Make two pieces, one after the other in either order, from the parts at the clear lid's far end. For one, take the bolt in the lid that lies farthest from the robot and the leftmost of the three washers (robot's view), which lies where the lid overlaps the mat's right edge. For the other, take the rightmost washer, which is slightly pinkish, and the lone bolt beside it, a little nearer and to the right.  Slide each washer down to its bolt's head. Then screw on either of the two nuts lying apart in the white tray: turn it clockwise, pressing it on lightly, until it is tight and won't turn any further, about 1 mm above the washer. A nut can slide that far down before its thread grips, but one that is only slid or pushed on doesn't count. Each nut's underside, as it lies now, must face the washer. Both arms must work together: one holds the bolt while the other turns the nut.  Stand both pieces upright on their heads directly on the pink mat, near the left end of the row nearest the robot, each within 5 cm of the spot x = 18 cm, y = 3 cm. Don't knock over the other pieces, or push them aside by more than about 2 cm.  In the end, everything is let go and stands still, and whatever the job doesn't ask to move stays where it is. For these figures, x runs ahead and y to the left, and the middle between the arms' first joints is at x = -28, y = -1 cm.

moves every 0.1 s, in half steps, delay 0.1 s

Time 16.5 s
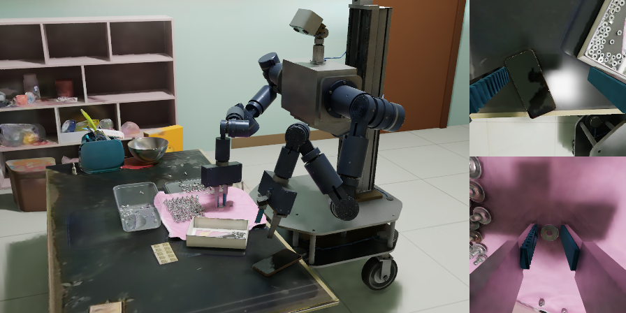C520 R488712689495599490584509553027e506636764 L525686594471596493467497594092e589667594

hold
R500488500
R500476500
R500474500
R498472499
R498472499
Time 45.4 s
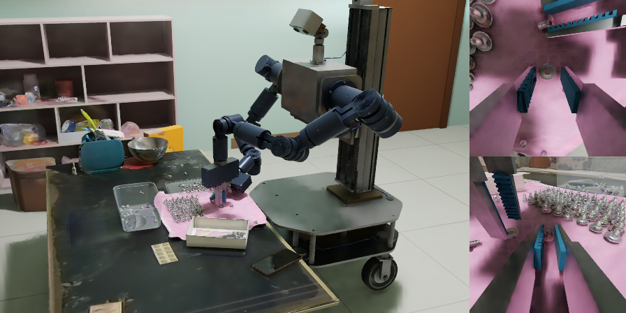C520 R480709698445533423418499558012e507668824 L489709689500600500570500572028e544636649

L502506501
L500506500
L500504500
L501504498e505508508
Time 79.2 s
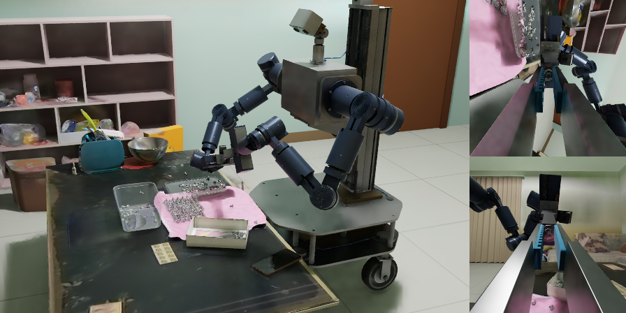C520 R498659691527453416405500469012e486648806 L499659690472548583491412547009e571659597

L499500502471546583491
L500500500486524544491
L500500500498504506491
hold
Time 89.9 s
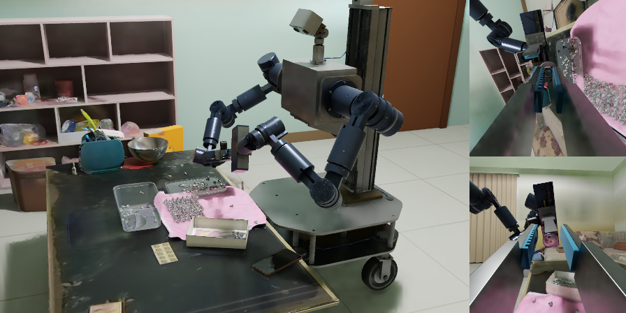C520 R497656696521456413403502475026e483646815 L498659691472547584498587450010e570651588

R488512510510514497500 L497506490495496496490e499502504
R484522509514524497500e515520557 L494514481488490491490e493496502
R486516508512518496500e517520547 L496510483490492492491
R488518508510518495500 L495510485490494492491
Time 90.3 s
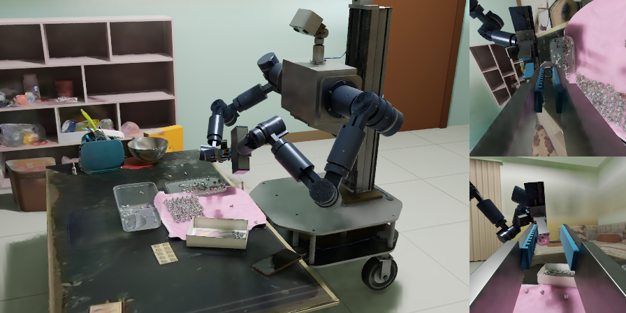C520 R494658698509463408401505488026e484648826 L497661688471553580505584446010e569650588

R486524510514524497500 L492514482486490491491
R488520508512518496500 L493510485489492494491
R488518508510518495500 L495512485490494492491
R486522510515524495500 L494516483487492489491e486498516
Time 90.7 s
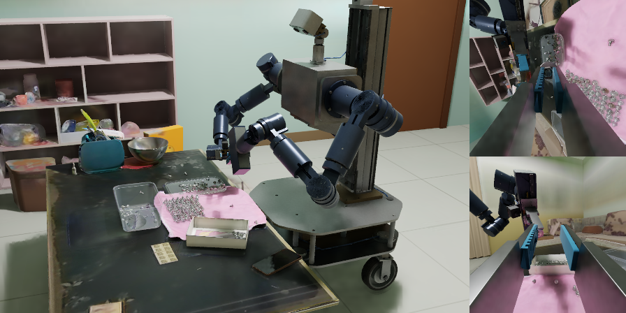C520 R492662700494471405400508504026e488651834 L496664685470561574513579440010e567648588

R490520509513518494500 L494512487489492494491e489506519
R490520509510518495500 L493512491490492492491
R486524510512524496500 L492518488489490489491
R491520507511518493500 L493512491489494494491
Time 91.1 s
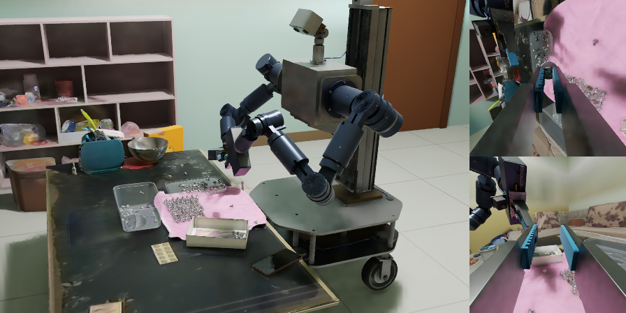C520 R488666702477480405403508521026e495657839 L495667682470569566523572435010e563647591

R491518507511518493500 L493514491489494494491
R486522510515522495500e543530510 L492518488489490489491e483506530
R491520507511516493500e533522504 L493514491490492492490e486510533
R491520507511518493500 L493514495490492492491
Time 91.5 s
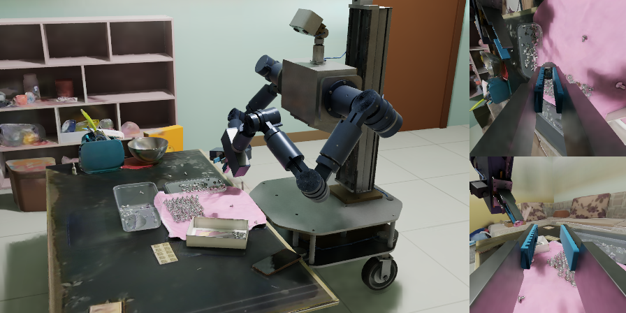C520 R485671704461491408408509538026e505664842 L493670679471577557532564430010e559645595

R486522510515522495500 L491520495489492489491
R490520509511516493500 L491516495490494492491
R490520509512516492500 L493516495489492494491e486506531
R486522510516520491500 L491518495488490491490e485508539
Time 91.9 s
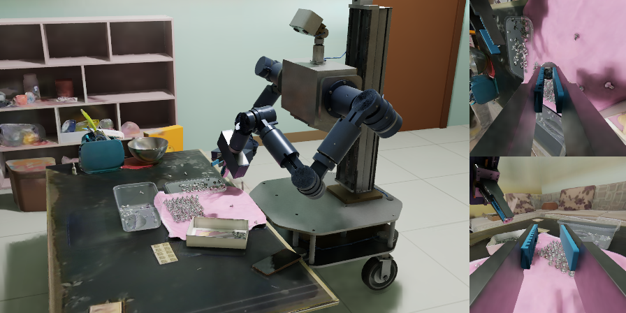C520 R482675706450500414414507550026e512668842 L491674678473582550540557428010e556644598

R489520507514516492500 L493518497491492490491
R487520506512514492500 L493518495490494492491
R484520509514516490500 L492518493488492491491
R484518509517514489500 L493516495490492492491e487502536
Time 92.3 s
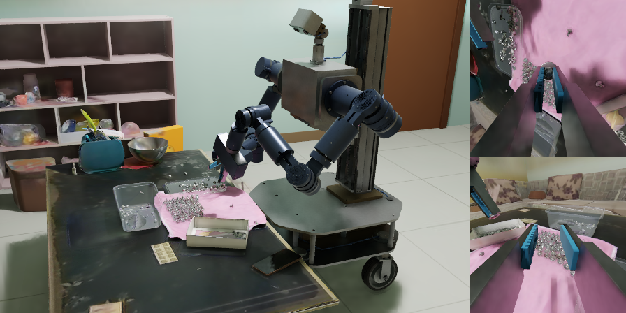C520 R479679708439513422421505562026e518672838 L490679677476588541548548426010e553644605

R485520507517512489500e495504473 L493516495490492492491e489508541
R482520508516512487500 L493518495489492489491
R483518506515512488500 L491516495488492491491
R483518506516510487500 L491516495490492492491
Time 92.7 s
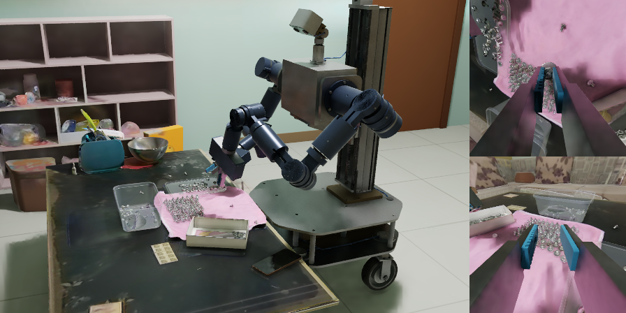C520 R475684710434528431428503570026e518673832 L488683675480592532556538426010e550643611

R483518506518508485500 L491518495490492492491e491500537
R483518506518508485500 L491518495488492491491e491502541
R481516506516506485500 L493518497488492491491
R481516506517504483500 L493518495490492492491
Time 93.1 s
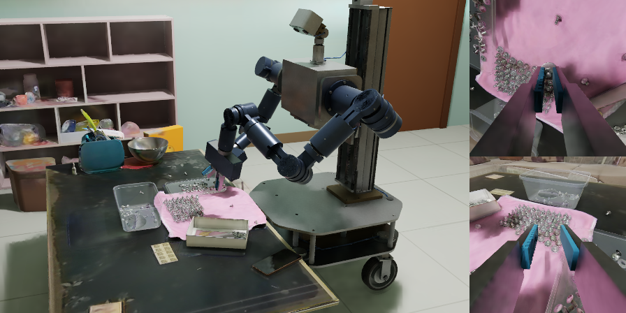C520 R471689712434546441434501575026e515673824 L486687674485596522564526427010e547642619

R481514506514504484500 L493516495490492492491
R479514505514502484500 L491518495488492491490e490492539
R479516505518500481500 L489522494489492489490e491492541
R481512506515500482500 L493520497491492490491
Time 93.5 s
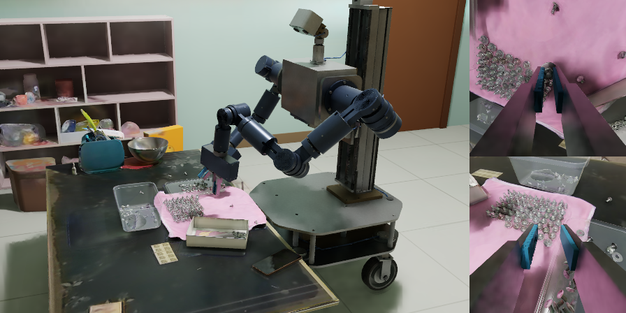C520 R467692713439560448435500576026e510670818 L485691672490599514569517430010e545639625

R484510503512500485500 L493520495492492493490
R484510503512500485500 L493524495491494495491
R485510505512500485500e465474479 L495526496489494494491
R488508504511500489500e470478483 L494520498492494493490
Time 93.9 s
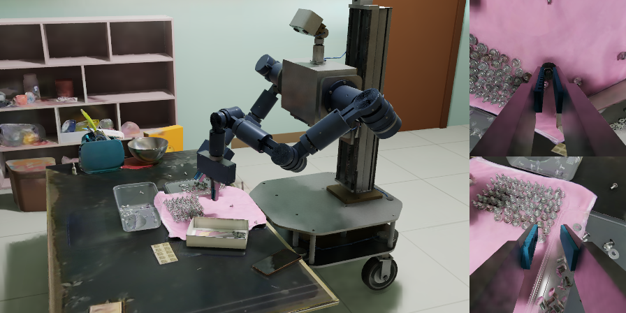C520 R463695714448573455435500576026e504666812 L483697671496600505574506433010e543636631

R486508503511500489500 L494518500495496496491
R486508503511500487500 L496522499497496497490
R486508503511500487500 L497526497497496497491
R487508501511500487500 L496526499495498496491
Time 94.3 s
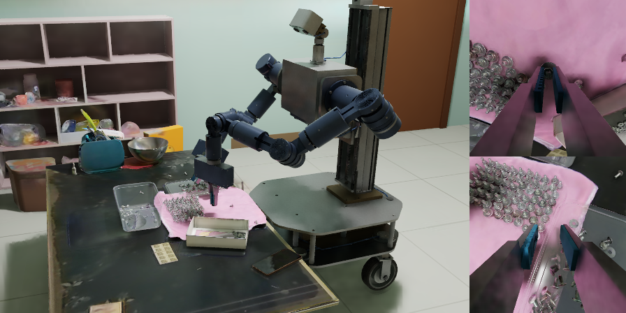C520 R460697715454580461435500576026e499662809 L483702671499600502576502435010e542634634

R491504501507500492500 L498516499
R489506502509500488500 L497512501
R481514506515500482500 L500520500
R482510504514500484500 L500520500498498499490
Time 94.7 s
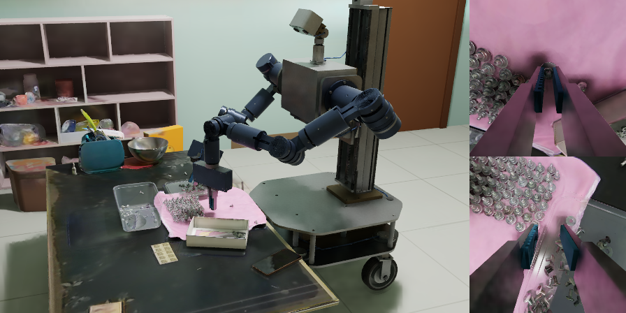C520 R457699716462587468435500576026e495658804 L482705670500600500577500436010e541633637

R484510503512500485500 L500516500
R484510503512500485500 L499510502
R484508503512500485500 L500508500
R488506504509500488500 L500508500
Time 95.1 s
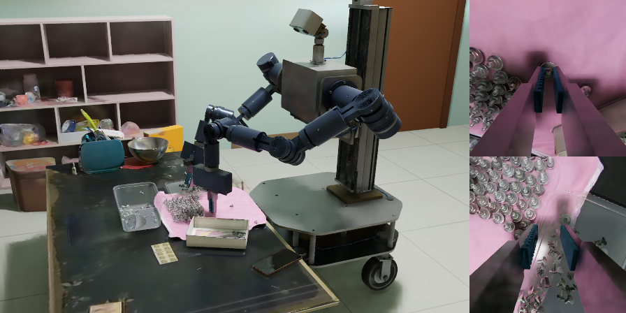C520 R453702717475594479435500576026e491651797 L482708670500600499577499437010e542634638

R489506502508500490500 L500506500e504510506
R489506502508500490500 L500504500e504510506
R491504501508500490500 L499504502
R491506501507500492500
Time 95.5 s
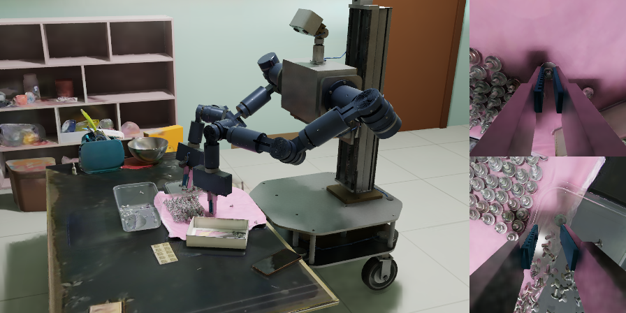C520 R451703718481597484436500577026e489646793 L482710670500600499577499436010e542634639

R491504501507498494500 L500502500
R493504502507498494500
R496502500504500495500 L500502500
R496502500502500494500
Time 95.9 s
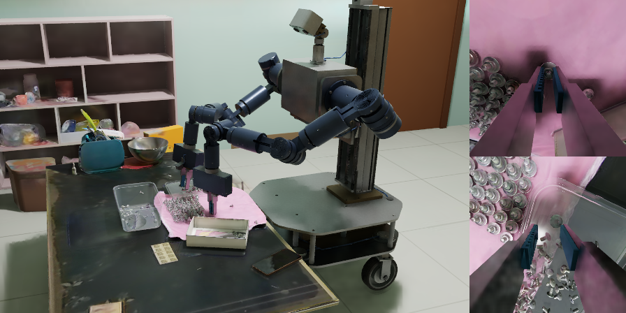C520 R449705718486598489435500576026e488642788 L482710670500600499577499436010e542634639

R496502500504500495500e506492479
R494502500504500495500e506492477
R496504500504500495500 L498502499
R497502501
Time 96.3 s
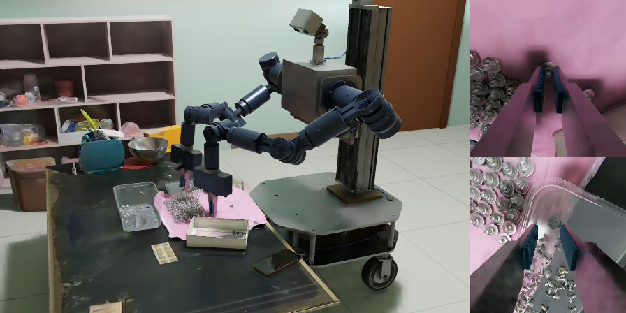C520 R448705719490599492435500576026e489640785 L482710670500600499577499436010e542635639

R496502499503500497500
R496502500
R496500500501500496500
R496502500504500495500
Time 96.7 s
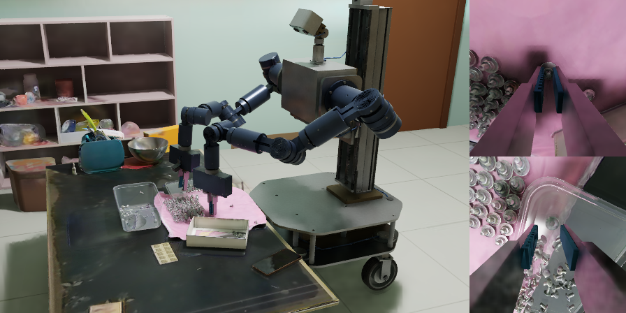C520 R447706719493600494436500577026e489637782 L482711670501600499577499436010e542635639

R496502499 L500502500
R498500499501500496500
R497502501503498497500
R496502500503498497500
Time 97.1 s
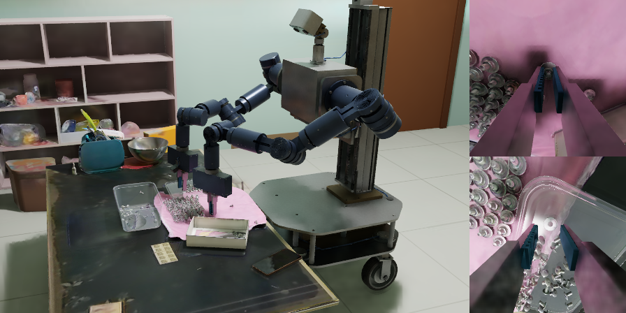C520 R447706719496600496436500576026e489634779 L482711670500600499577499436010e542635639

R496502500
R498500499501500498500
hold
hold
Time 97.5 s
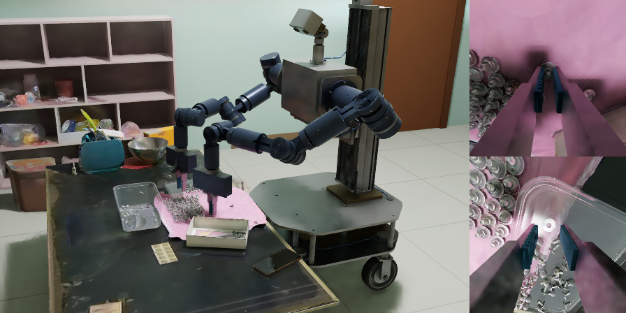C520 R446707719498600497435500576026e490632776 L482711670500600499577499436010e542635639

hold
hold
L500500500500500500514
L500500500500500500509
hold
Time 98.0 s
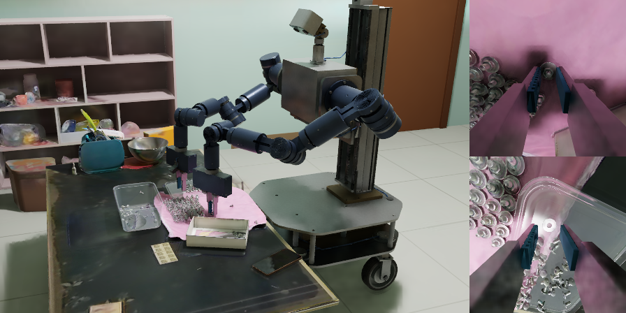C520 R446707719498600497435501576026e490631776 L482711670500600499577499436019e542635639

hold
hold
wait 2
L500488500
L500476500
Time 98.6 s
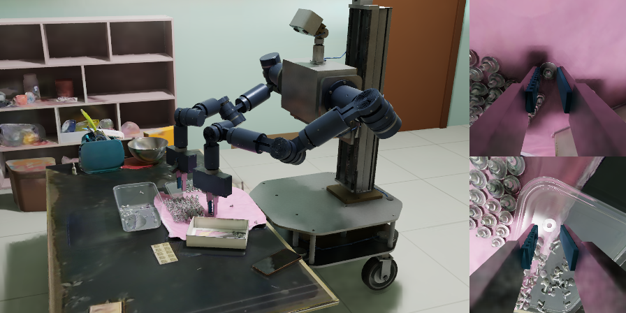C520 R446707719498600497435501576026e490631776 L482710670501600499577499436019e542634639

L500474500
L500476500
L500474500
L500474500
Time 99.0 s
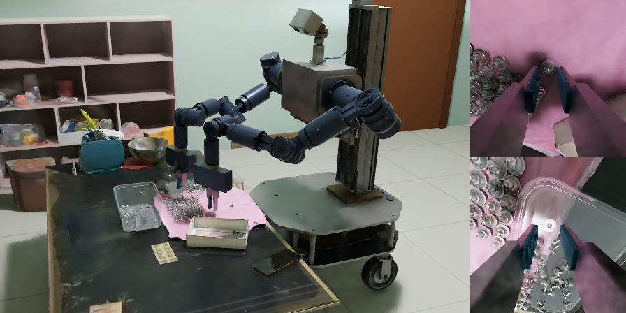C520 R446707719498600497435501576026e490631776 L482704671500600499577499436019e542633638

L500474500
L500476500
L500486500
hold
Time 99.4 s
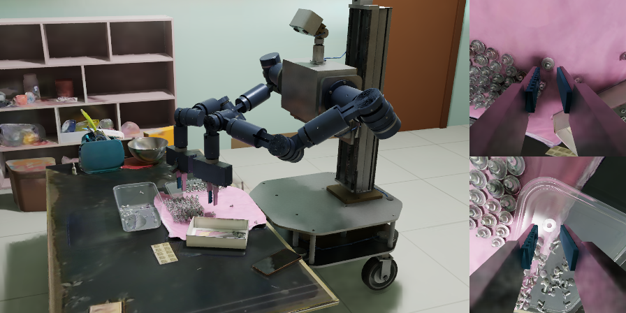C520 R446707719498600497435501576026e490631776 L482700671500600499577499436019e541632638

hold
hold
L501498496e501504492
L506492485502498501500e504510478
L513486471504496500500e506518460
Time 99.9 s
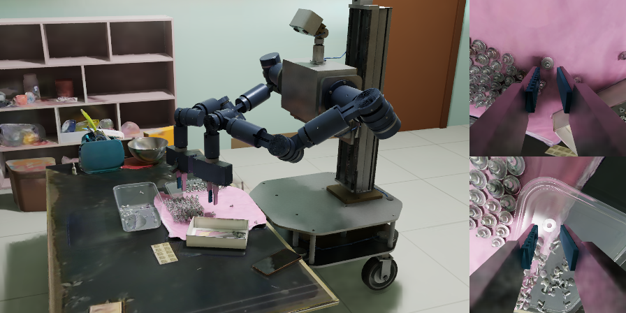C520 R446707719498600497435501576026e490631776 L482699670500600500577500436019e541632636

L520482456504496500500e509520446
L529476445504496500500e514524433
L541472436e520522424
L551472431e523522421
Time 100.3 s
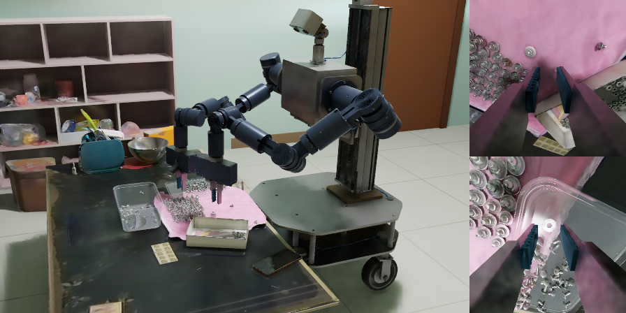C520 R446707719498600497435501576026e490631776 L487694660500600503579502438019e544636624

L557472427e527520421
L561472427498502499500e530516424
L561474433496504500500e530512432
L556480442496504500500e528508442
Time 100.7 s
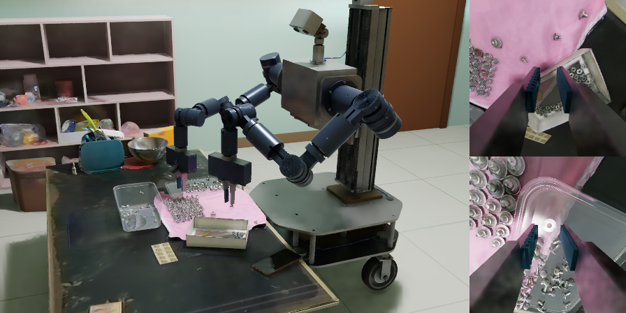C520 R446707719498600497435501576026e490631776 L500687645500600502578502438019e549640608

L545486455496502500500e522504457
L527492474e513502477
L510496491e503500493
hold
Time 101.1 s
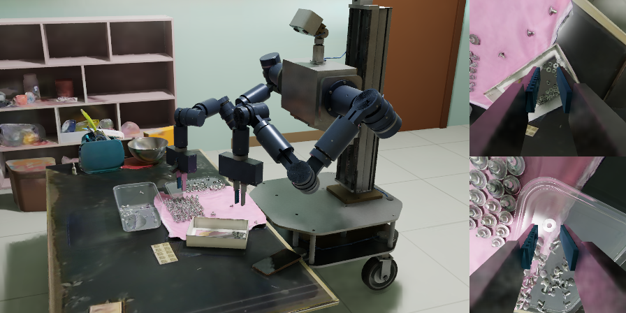C520 R446707719498600497435501576026e490631776 L507684637499600500577500437019e553641600

hold
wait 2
R498502499
R496504499
R496504499
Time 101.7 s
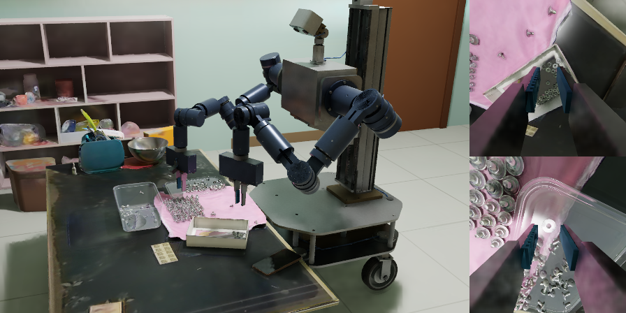C520 R446707719498600497435501576026e490631776 L508684637500600500577500437019e554641600

R498504499
R499504497
R498504499
R496504499
